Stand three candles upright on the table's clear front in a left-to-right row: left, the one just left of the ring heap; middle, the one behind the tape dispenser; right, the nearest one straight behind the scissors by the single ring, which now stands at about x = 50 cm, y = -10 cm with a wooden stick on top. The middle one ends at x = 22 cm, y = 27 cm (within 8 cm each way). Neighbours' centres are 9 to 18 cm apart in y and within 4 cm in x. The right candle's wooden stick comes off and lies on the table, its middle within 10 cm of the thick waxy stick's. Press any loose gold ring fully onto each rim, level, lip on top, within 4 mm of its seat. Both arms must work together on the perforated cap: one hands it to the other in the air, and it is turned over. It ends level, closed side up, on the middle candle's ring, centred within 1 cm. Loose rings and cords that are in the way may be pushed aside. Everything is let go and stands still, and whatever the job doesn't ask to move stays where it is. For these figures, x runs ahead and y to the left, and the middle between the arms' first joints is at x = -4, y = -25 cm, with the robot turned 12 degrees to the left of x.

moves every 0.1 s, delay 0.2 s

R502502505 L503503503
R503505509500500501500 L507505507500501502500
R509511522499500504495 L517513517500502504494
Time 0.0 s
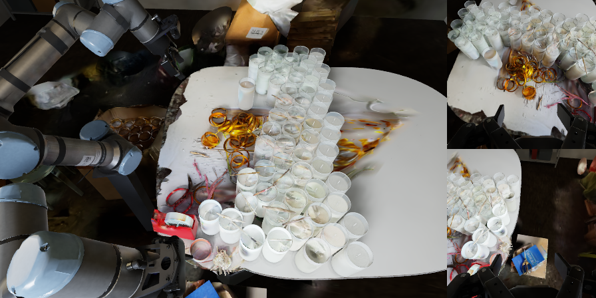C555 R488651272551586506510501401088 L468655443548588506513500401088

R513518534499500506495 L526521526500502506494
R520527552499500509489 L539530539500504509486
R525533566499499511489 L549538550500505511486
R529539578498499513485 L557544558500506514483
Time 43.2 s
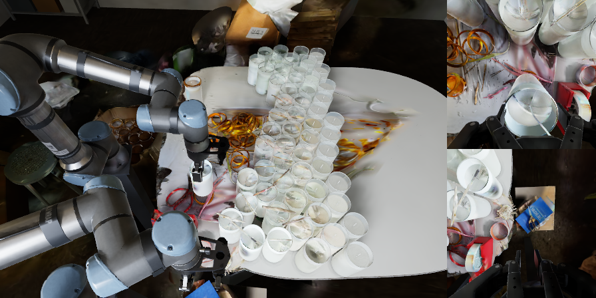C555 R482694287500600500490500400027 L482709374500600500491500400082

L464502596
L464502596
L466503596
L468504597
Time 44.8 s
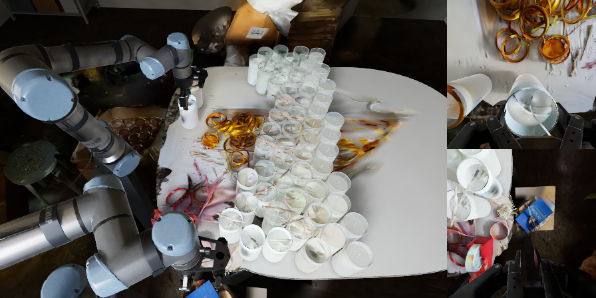C555 R482694287500600500490500400027 L463717465500600500491500400082

L500501512
L501500506
L501499504
L501499502
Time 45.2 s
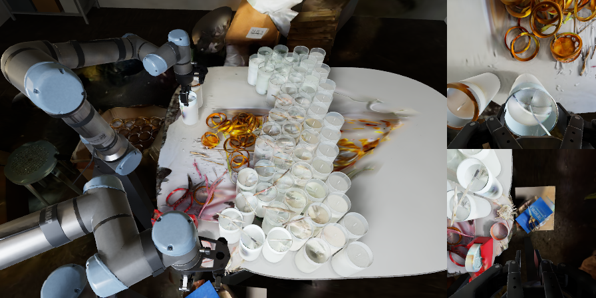C555 R482694287500600500490500400027 L463719471500600500491500400082

L501499502
hold
hold
hold
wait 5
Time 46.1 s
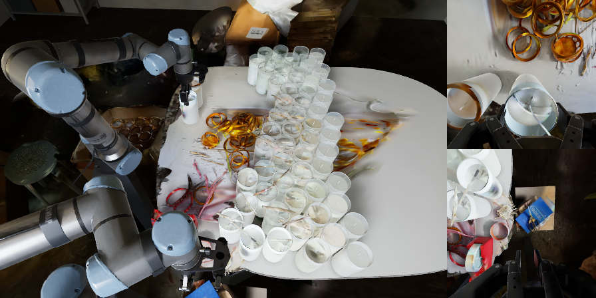C555 R482694287500600500490500400027 L463719472500600500491500400082

hold
L500505499
L500509499
L500514499
L499519499
L499518499
L499517499
L499512498
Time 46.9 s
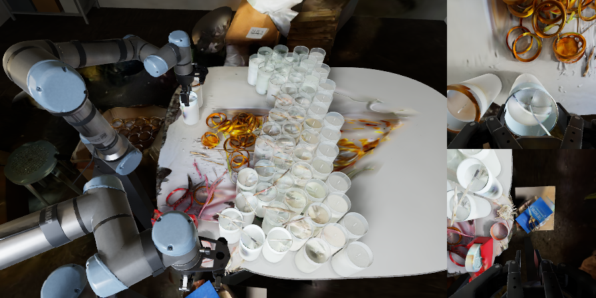C555 R482694287500600500490500400027 L463721472500600500491500400082

L499508498
L499506498500500500514
L499504499500500500506
L499503499500500500506
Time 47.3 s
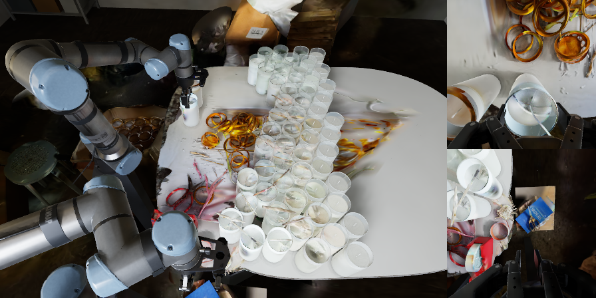C555 R482694287500600500490500400027 L463724472500600500491500400082

L498503499500500500506
L498503498499500500505
L498502498
L499502498
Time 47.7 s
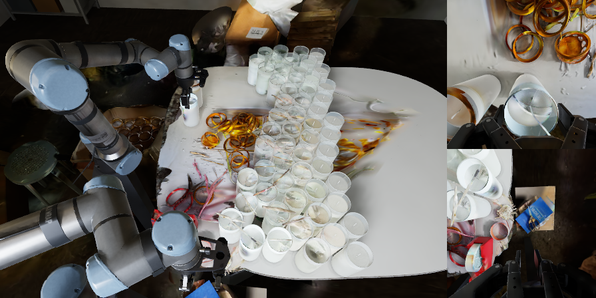C555 R482694287500600500490500400027 L463724472500600501491501400088

L499502498
L499502498
L498502498
L498502498
L498502498
L499502498
L499502498
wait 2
L499496500
L500490501
L500478502
L501466503
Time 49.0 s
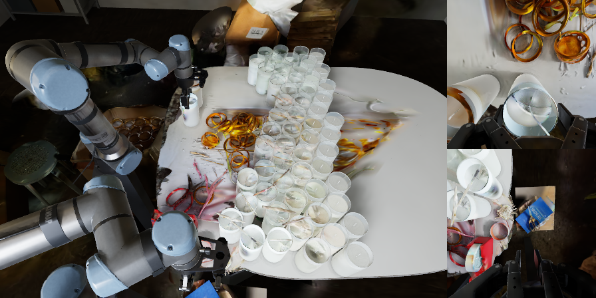C555 R482694287500600500490500400027 L463725472500600500491500400088

L505460498
L510458492
L523465478
L534472465
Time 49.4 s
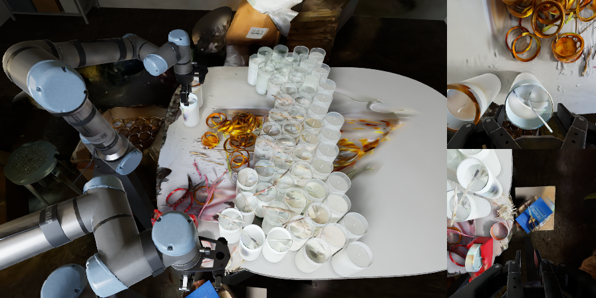C555 R482694287500600500490500400027 L463718472500600499491499400088

L537482461
L537491461
L532499466496508503491
L527504470492516505491
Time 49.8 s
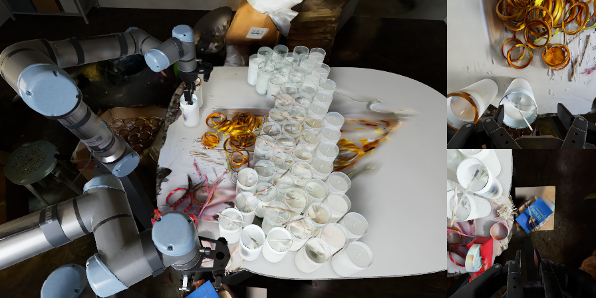C555 R482694287500600500490500400027 L470712465500600499491499400088

L527512470486528509476
L528518469482538512476
L530525466478545514469
L532530464475549515470
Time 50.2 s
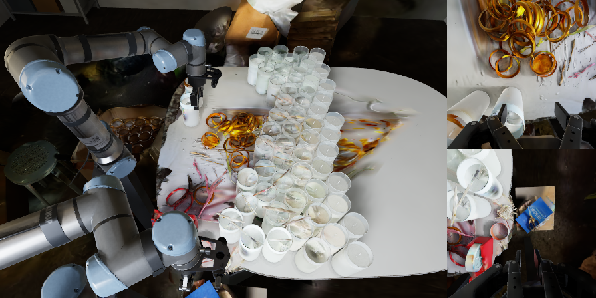C555 R482694287500600500490500400027 L477713457496600494479493402080

L531533464474551516468
L531534464474551516471
L524532469477545514476
L518529475480539512479
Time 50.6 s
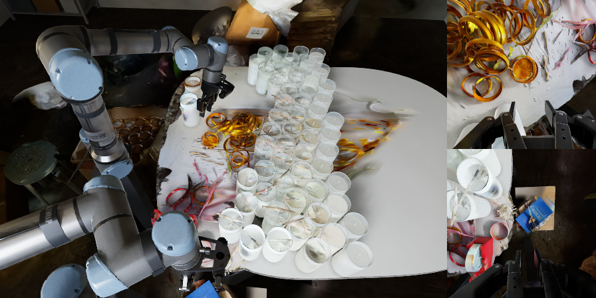C555 R482694287500600500490500400027 L484719449478595480446471421051

L509531478486527508490
L502534481491517505493
L496532484495509503500
L493530488498504501500
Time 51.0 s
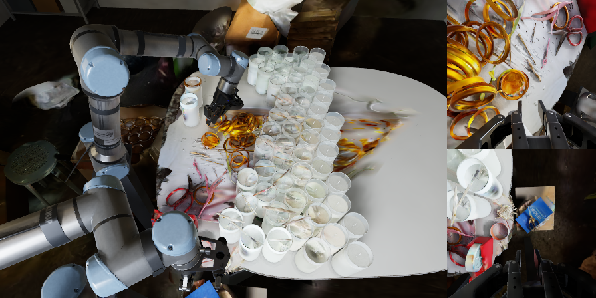C555 R482694287500600500490500400027 L488727442460588474428453449030

L493522491
L495514495
L497508497
L499504499
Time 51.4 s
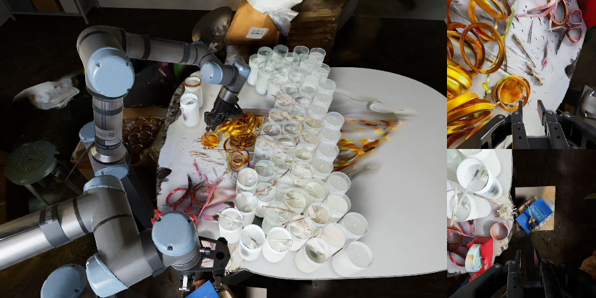C555 R482694287500600500490500400027 L487734439458587474426450454029

L500502499
hold
hold
hold
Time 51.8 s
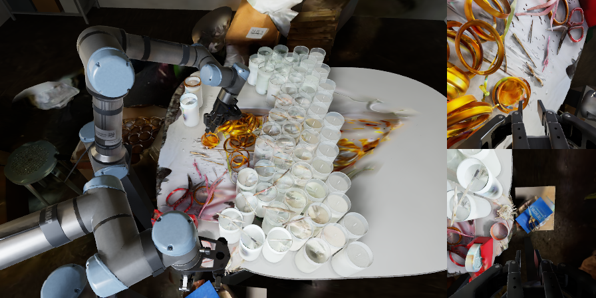C555 R482694287500600500490500400027 L487735438458587474426450454029

L498505499
L496509498500501500500
L494514497
L492518496500502500500
L491519495
L491518495
L491517495
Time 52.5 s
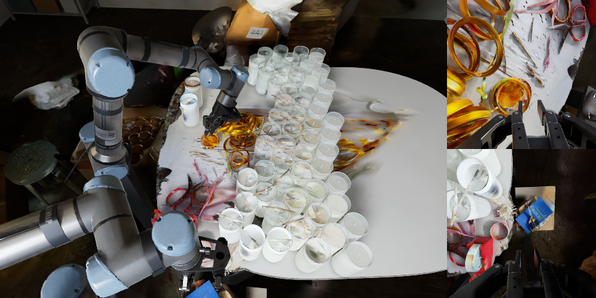C555 R482694287500600500490500400027 L486738437457587474426450455029

L492516496
L490513496500500500493
L488509496500500500493
L487506496500500500490
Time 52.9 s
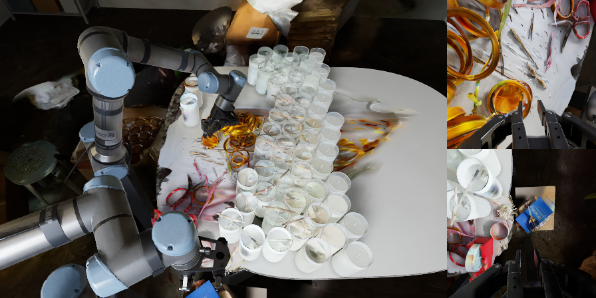C555 R482694287500600500490500400027 L483742436457587474426450455029

L487502497500500500490
L490500498500500500495
L493499499
L496499500500500500481
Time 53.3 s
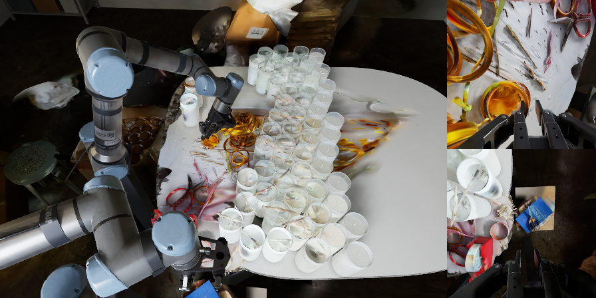C555 R482694287500600500490500400027 L480745435457586474426450456021

L497499500500500500482
L499499501500500500482
hold
L500494501500500500493
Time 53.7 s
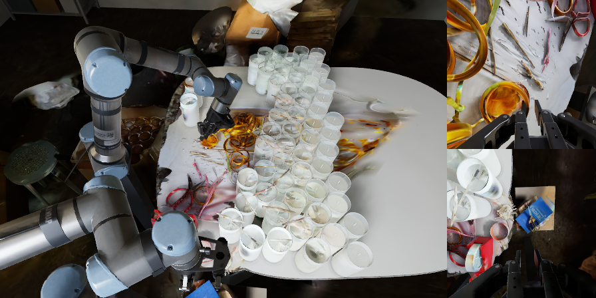C555 R482694287500600500490500400027 L479745434457586474426450456013

L499489500500500500494
L498479500501500500494
L498472500
L497462502503492498494
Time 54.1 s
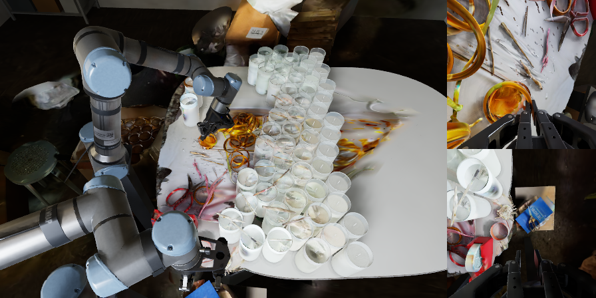C555 R482694287500600500490500400027 L478744434456586474426449456007

L496455503505483497494
L494443505508470495494
L492434507510460493494
L490427507512453492494
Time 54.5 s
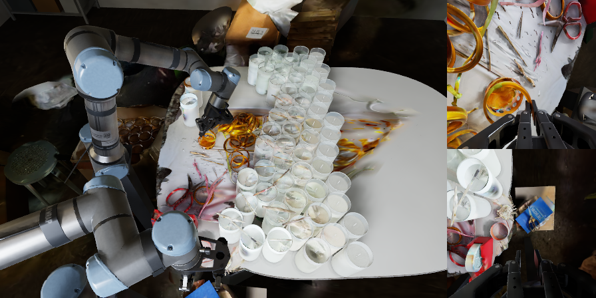C555 R482694287500600500490500400027 L477736434459587473428451450007

L489422508512448492494
L488425511513447491494
L488428513512447491494
L488443515511454493494
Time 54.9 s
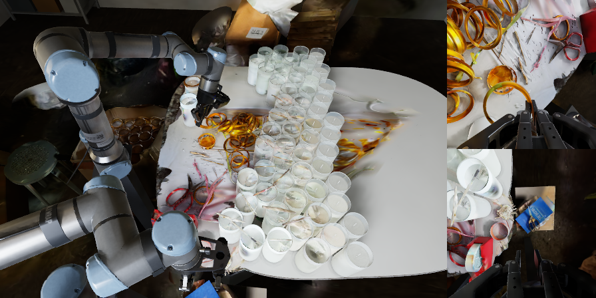C555 R482694287500600500490500400027 L475719436475592470449461423007

L489456517509461494494
L487469524506473496494
L486479531504483497494
L482491544502491498494
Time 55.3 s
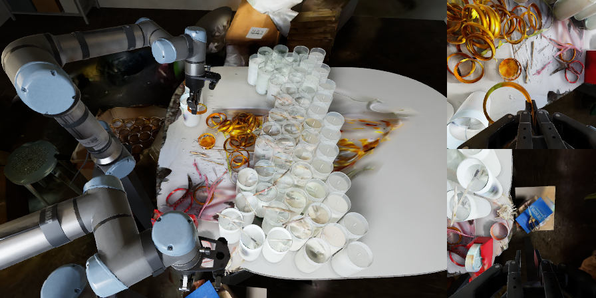C555 R482694287500600500490500400027 L472704440493596472481471406007

L478501555501496499494
L476508561
L476512563
L481512553
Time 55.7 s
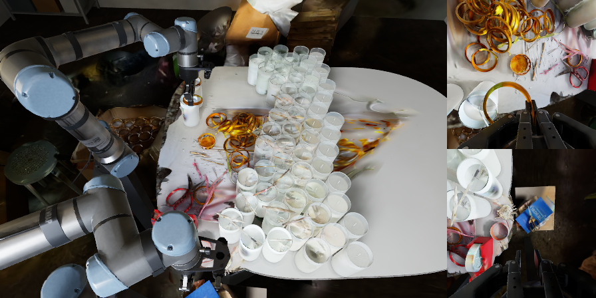C555 R482694287500600500490500400027 L468702449497596474491474404007

L485510543
L490506529
L495503518
L498501511
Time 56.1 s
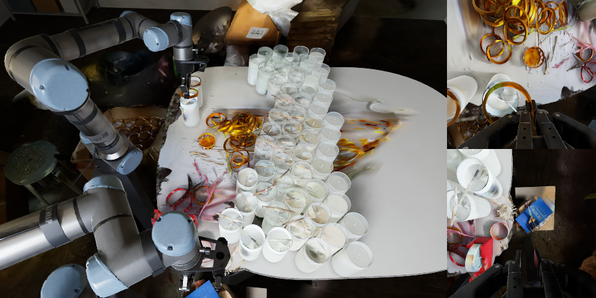C555 R482694287500600500490500400027 L463705462497596474491474404007

L499500506
L500499504
L501499503
L501499502
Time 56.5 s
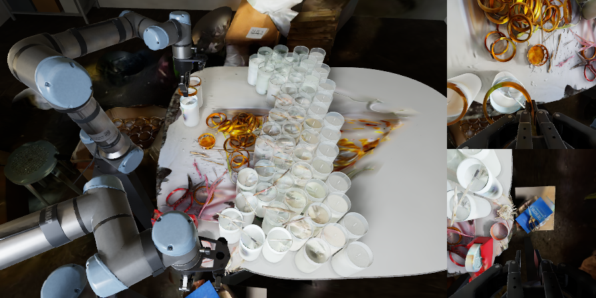C555 R482694287500600500490500400027 L462705465497596474491474404007

L501499502
L501498502
L501498502
L501498502
L501499502
L501499502
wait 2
L500503501
L500506501
L500511500499500500494
L500516500
L500518499
L500518499
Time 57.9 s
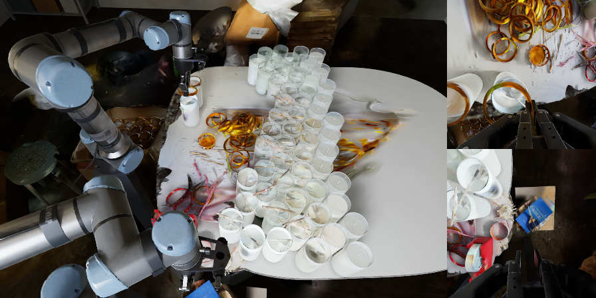C555 R482694287500600500490500400027 L462706466498597474491474404007

L500516499
L500514499
L499510497
L499507495
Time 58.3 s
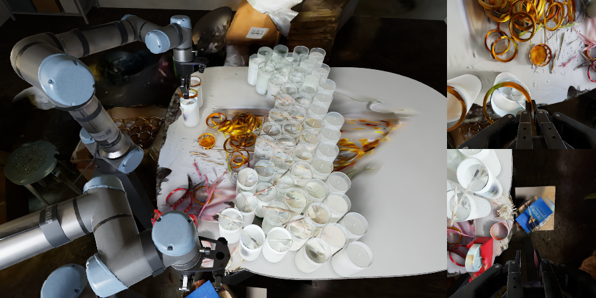C555 R482694287500600500490500400027 L462710466498596473491473404007

L499505492
L499503491501500500494
L499502490
L499501490
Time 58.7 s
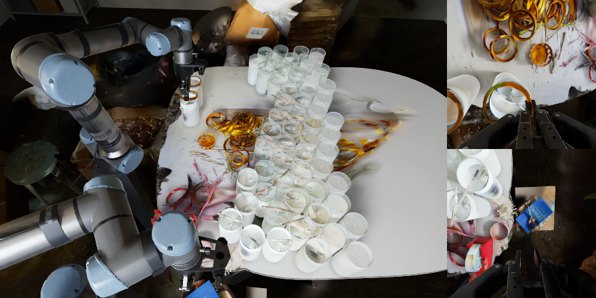C555 R482694287500600500490500400027 L462712465497596473491473404007

L499503492504500500494
L499505494506500500494
L500508495509500499494
L500510496512500499494
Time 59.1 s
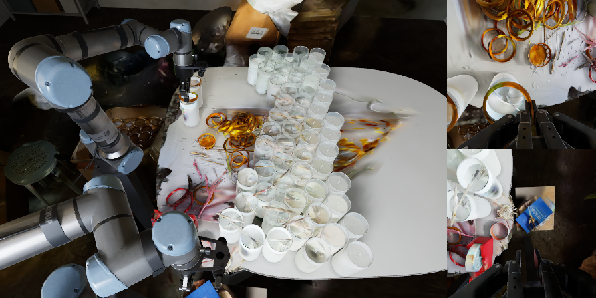C555 R482694287500600500490500400027 L462712463498597475491475404007

L500511496513500499494
L500512497514500499494
L499511498513500499494
L499511500512500499494
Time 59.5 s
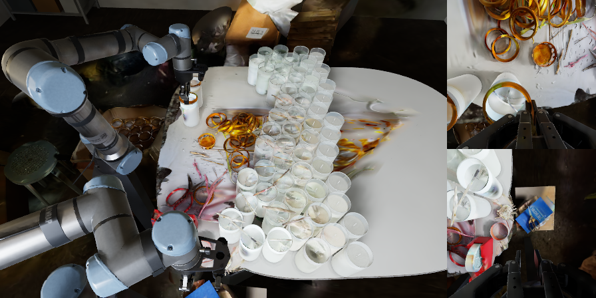C555 R482694287500600500490500400027 L462715462498599484491484402007

L500509501511500499494
L500508502509500499494
L500506502506500499494
L500504501504500499494
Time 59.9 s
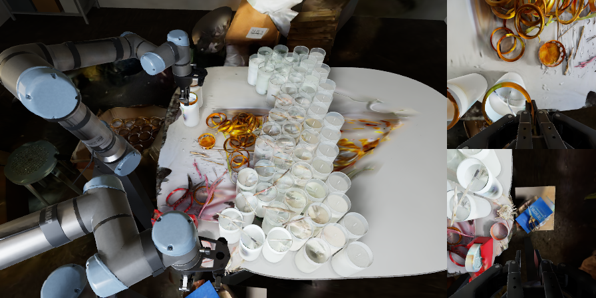C555 R482694287500600500490500400027 L462717462499600494491494401007

L500504501502500500514
L500500500500500500514
L500500500500500500514
L500500500500500500514
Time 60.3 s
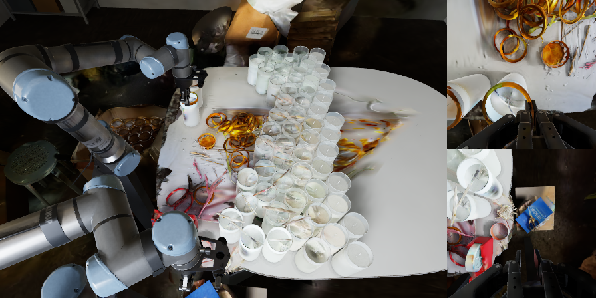C555 R482694287500600500490500400027 L462717463500600498491498400007

L500500500500500500506
hold
hold
hold
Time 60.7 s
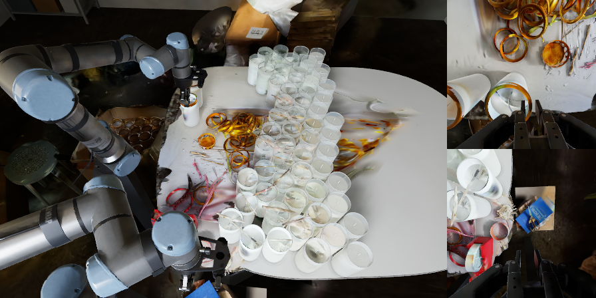C555 R482694287500600500490500400027 L462717463500600498491498400021

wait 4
R500501506500499500500 L500494500
R501502512 L500489500
R502505529501498500500 L500478500
R504507544501497500500 L500468500
R506511566502495501500 L501467502498501497500
R508514583502494501500 L502469503496503494500
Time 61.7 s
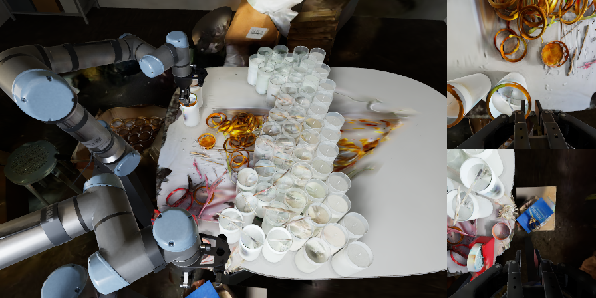C555 R482694290500600500491500400027 L462715463500600498491498400021

R509515597503493501500 L503472506489507485509
R509516606503493500500 L504475508483511478509
R509517610503493500500 L506474511477516469517
R509517613503493500500 L507473514473519463517
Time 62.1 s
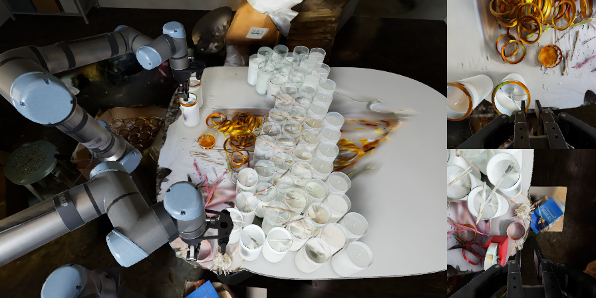C555 R484697307499600502496502400027 L463708464504600494488494401021

R509517614503493500500 L508471516470520459519
R509517614503493500500 L509470518469521457517
R509518615503493500500 L509469520468520455519
R509518615503493500500 L508468521467520455517
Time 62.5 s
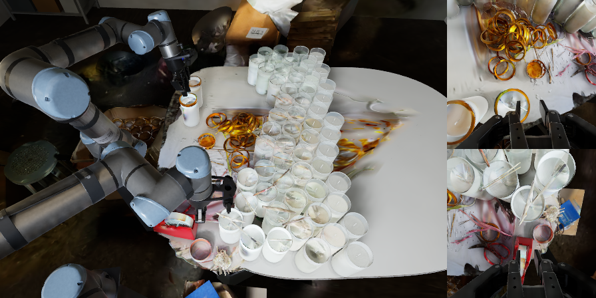C555 R487701334499600504502504400027 L464702466528591469469478407037

R509518615503493500500 L507467521467520455518
R510518615503493500500 L507467522467520455517
R509520614503492500500 L506467522467520455519
R508521614503492500500 L506468522466520455517
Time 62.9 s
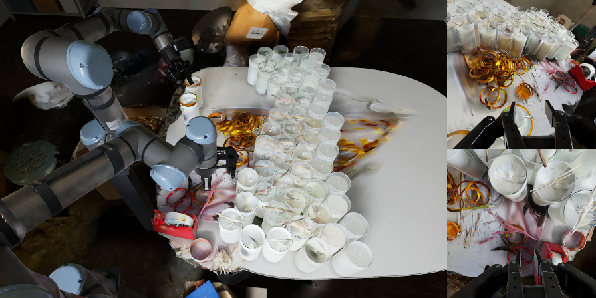C555 R489705361499600506507507400027 L466695470548564440443470423054

R504528612503493500500 L505468522466520455519
R500535610503494500500 L505468522466520455517
R493546604502496500500 L505470522468519458516
R488556599501497500500 L504472520470518461514
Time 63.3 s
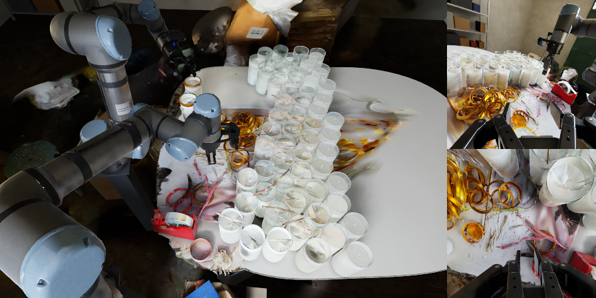C555 R491710388499600509514509401027 L467688475551525417421476444071

R483562589 L503478517475514469510
R481566581 L502483513481511476508
R483565563 L502489509487507484500
R487563547 L501494506492504490500
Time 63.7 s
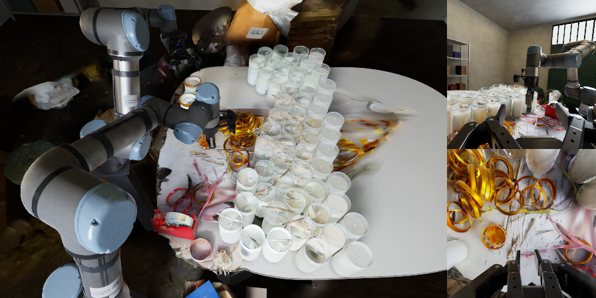C555 R489722412498599510517510402027 L468681479539488409408492462085

R491553530 L501497503496502495500
R495543519 L501498502498501498500
R497529510
R498519505
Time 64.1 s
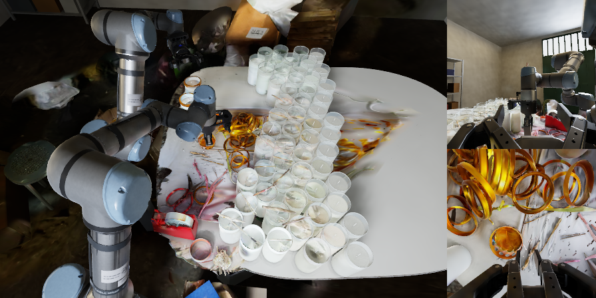C555 R486737425498599510517510402027 L468679481533476409406499466088

R499511502
R499506501
R499503500
R499502500
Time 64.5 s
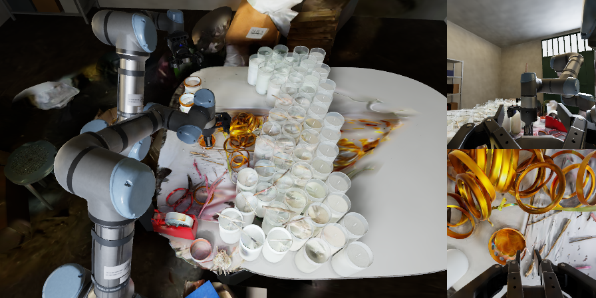C555 R485742427498599510517510402027 L468679481533476409406499466088

hold
hold
hold
hold
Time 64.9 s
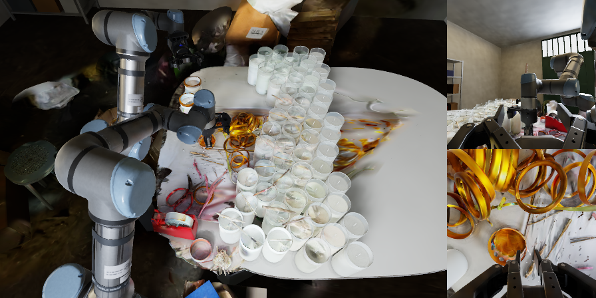C555 R485743427498599510517510402027 L468679481533476409406499466088

R501503501
R502507502
R502512503500500500495
R502515504500500500495
R502516504501500500495
R502517503
R501516502
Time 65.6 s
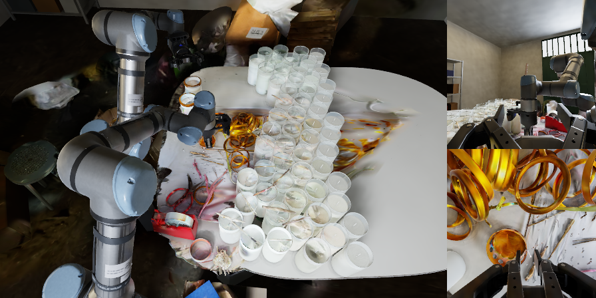C555 R485746427498600510517510402025 L468679481533476409406499466088

R500516501
R501511501
R501508500
R500504500500500500478
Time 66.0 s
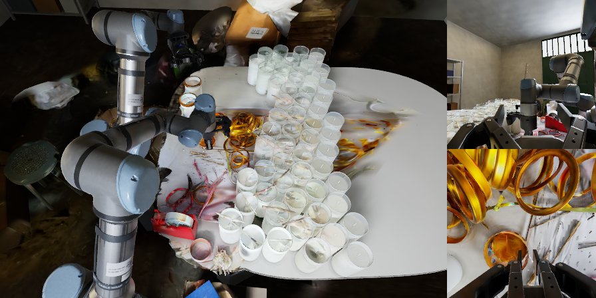C555 R486750428498599510517511402022 L468679481533476409406499466088

R500503500500500500478
R500502500500500500478
hold
R501495500500500500488
